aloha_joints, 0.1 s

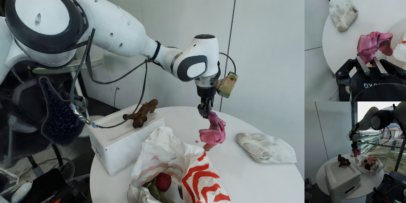R joints 12 45 -28 -80 29 132 -122, 776 -111 240, 23 0 -97, -96 -14 -23, 40. Camera 194 -377 605, 61 67 -43, 71 -70 -8
[0.217, 0.782, -0.493, -1.402, 0.514, 2.307, -2.137, 0.45]

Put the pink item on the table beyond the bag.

[0.183, 0.898, -0.448, -1.333, 0.535, 2.373, -2.157, 0.01]
